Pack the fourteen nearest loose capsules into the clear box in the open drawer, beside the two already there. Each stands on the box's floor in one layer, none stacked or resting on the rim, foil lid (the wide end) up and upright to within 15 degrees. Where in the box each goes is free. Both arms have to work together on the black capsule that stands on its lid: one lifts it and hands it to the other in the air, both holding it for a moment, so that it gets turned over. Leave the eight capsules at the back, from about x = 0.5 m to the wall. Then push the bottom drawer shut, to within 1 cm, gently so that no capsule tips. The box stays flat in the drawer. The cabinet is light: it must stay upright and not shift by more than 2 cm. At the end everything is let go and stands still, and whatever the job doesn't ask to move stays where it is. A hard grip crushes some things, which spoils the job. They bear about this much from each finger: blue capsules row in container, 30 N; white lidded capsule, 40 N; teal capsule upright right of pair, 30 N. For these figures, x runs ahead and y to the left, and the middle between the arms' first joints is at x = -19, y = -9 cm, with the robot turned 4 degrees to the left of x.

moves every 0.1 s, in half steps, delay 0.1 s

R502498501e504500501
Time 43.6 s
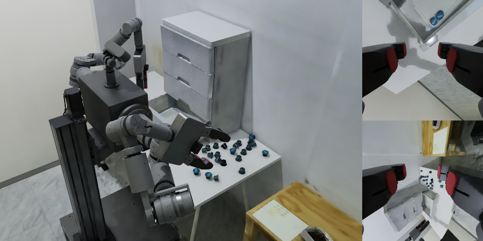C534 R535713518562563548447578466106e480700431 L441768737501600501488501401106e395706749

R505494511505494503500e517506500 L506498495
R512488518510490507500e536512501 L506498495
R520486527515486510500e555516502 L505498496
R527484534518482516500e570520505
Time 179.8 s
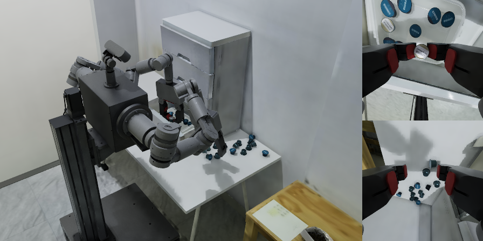C534 R547802630524597507418517554106e532728565 L489804701505600505578500438003e429726719

R489494509478404507500
R486496510481402506500
R485496511484402506500
R486494510487402505500
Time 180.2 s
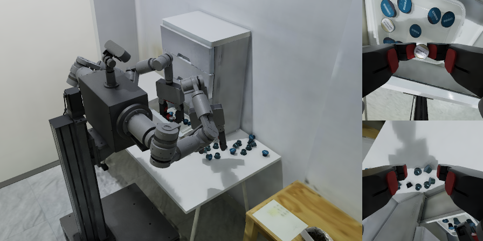C534 R544801633514599507403515483106e531726566 L489804701505600505578500438003e429726719

R486494510489400505500
R486498510492404504500
R487502508492410504500
R490514507496430502500
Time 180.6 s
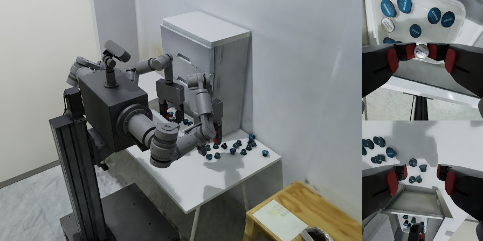C534 R542801634507599508431510428106e529727568 L489804701505600505578500438003e429726719

R493526507497452500500
R498528503499476502500e515498489
R499522502499492502500e515500489
R501512498
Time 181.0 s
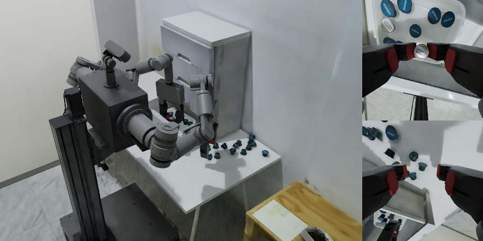C534 R541805635504600507456508411106e528728568 L489804701505600505578500438003e429726719

hold
hold
hold
R502504501500496500500 L502504501
R504506498500490500500 L502508501
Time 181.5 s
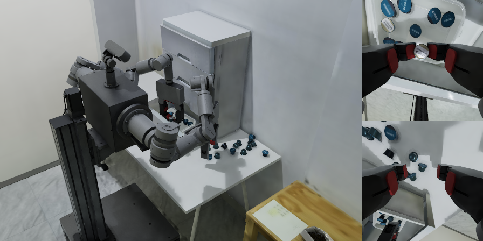C534 R541806635504600507457508410106e529728567 L489804701505600505578500437003e429727718

R507516497500486500500 L499518502
R507524497500486500500 L499528502
R504532501500492500500 L500534503
R503538500 L500534503e493530490
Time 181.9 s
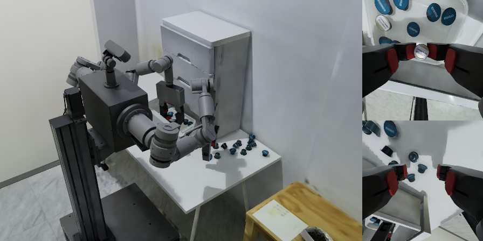C534 R542810635503600507465508407106e529730566 L490808700505600505578499437003e428730718

R502536501e506512487 L500530503e494530488
R502532501e506510487 L500526503
R500524500500500500495 L502518501
R500518500500500500495 L500512500
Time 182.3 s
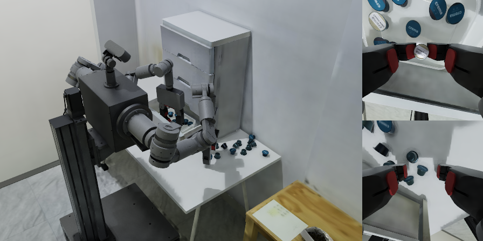C534 R542816635503600507465508407100e530732564 L489813701505600505578499437003e427733717

R500510500500500500495 L506504509500504500500
R500506500500500500495 L512500518500508500500
R500504500500500500495 L516498526502512501500
R502502501500500500495 L520496531502516501500e506486502
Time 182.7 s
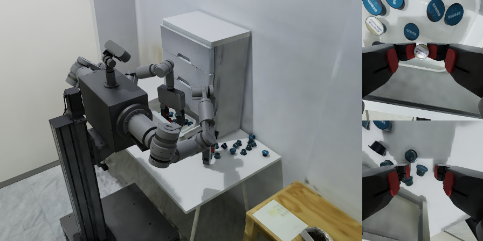C534 R542819635503600507465508407091e529733564 L491815704505600505574500433003e427732718

R500502500500500500495 L525496535500518500500
R500502500500500500495 L525496537500516500500
R502504501500500500495 L524496532506514495500
R500504500500500500495 L519496528513512489500
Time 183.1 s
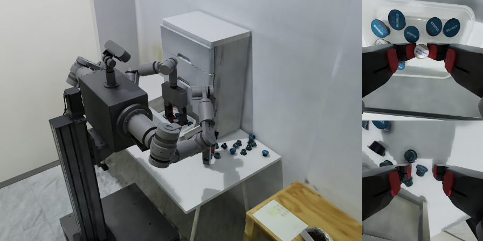C534 R542819635503600507465508407046e530733564 L496813711507600506566500425003e427730719

R500504500500500500495e509496494 L513498519511510488500
R500504500500500500495e509496494 L507500515509506491500
R498504499500500500495 L500502503502494497500e498522489
R500502500500500500495 L496502492496482499500e505518479
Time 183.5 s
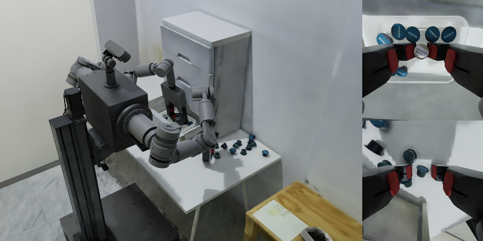C534 R542820635503600507465508407051e530733563 L498813714513599511562501422003e425732721

R503504500500500500495 L493498490493480503514
R500504500500500500495 L494496491495484504506
R500506500500500500495 L496496495497492500504
R500506500500500500495 L498498499500498500495
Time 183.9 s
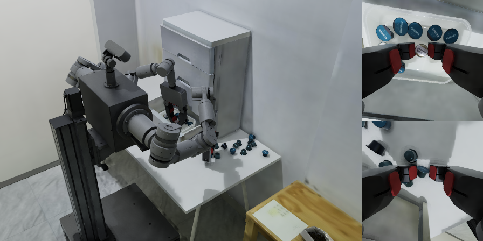C534 R542820635503600507465508407027e530733563 L497813713510599510571499430024e426733718

R502506501500500500495 L498500499500500500522
R500506500500500500495 L500498500500500500516
R500502500500500500496 L502496501500500500514
L500498500500500500521
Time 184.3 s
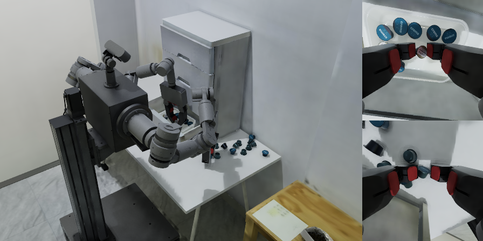C534 R542822635503600507465508407011e530733563 L496813713510599509572499430040e426733718

R500494500 L500496500500500500512
R500488500500500500507 L498494499500500500520
R498474499 L497480498500500500506
R498460499 L497470498500500500511
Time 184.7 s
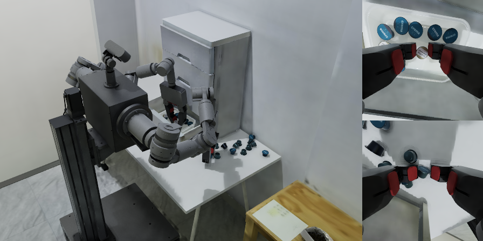C534 R543819635503600507465507407011e531732563 L496812713510599510572499430055e427732718

R501454498 L497452498500500500505
R501454498 L495436494
R498468499 L490416493500500500508
R498480499 L489404492500500500506
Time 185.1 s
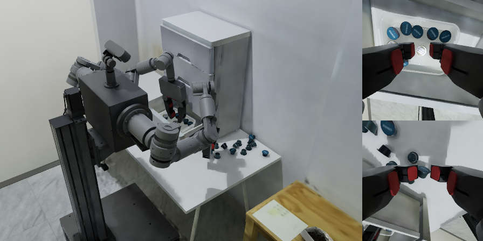C534 R543811635503600507465508407011e532728564 L495799712510599509572499430060e429726718

R500490500 L485396494504508498507
L479394495505516496526
L472406495506520495525e499444522
L469416492509524494540e493448527
